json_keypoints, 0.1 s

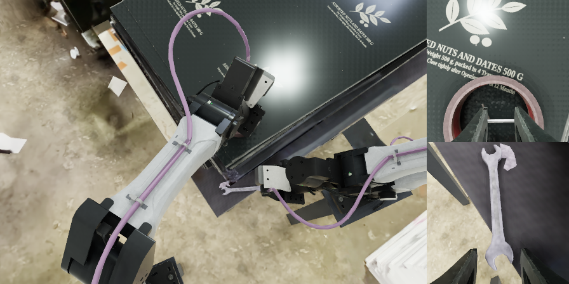R 101 -74 20, 25 57 -78, 92 -39 1, 34. L 268 -77 157, 27 -46 -84, -86 -51 0, 21. Camera 25 106 814, 29 -12 -95, -39 -92 0
{"right": {"points": [71.4, -142.4, 113.3, 76.4, -63.3, 19.3, 126.1, -84.3, 19.7]}, "left": {"points": [235.7, -21.2, 257.8, 250.6, -87.3, 156.7, 286.1, -66.4, 156.7]}}

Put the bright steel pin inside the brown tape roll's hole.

{"right": {"points": [71.2, -143.1, 105.1, 75.3, -63.0, 11.8, 125.5, -84.2, 11.7]}, "left": {"points": [235.7, -20.4, 233.9, 252.6, -85.0, 132.5, 284.4, -66.2, 132.6]}}
